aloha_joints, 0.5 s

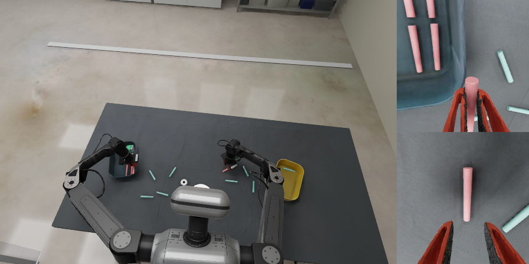R joints 27 163 -109 -12 -82 110, 536 -139 66, 0 0 -100, -80 -59 0, 30. L joints -29 125 -91 -1 72 -41, 461 403 111, 2 -17 -98, 16 -97 17, 9. Camera -107 -3 1363, 56 4 -83, 9 -100 2
[-0.505, 2.180, -1.593, -0.021, 1.256, -0.716, 0.09, 0.467, 2.843, -1.901, -0.213, -1.429, 1.912, 0.31]

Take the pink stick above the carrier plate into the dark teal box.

[-0.393, 2.271, -1.965, 0.105, 1.238, -0.530, 0.00, 0.467, 2.847, -1.895, -0.222, -1.434, 1.921, 0.31]
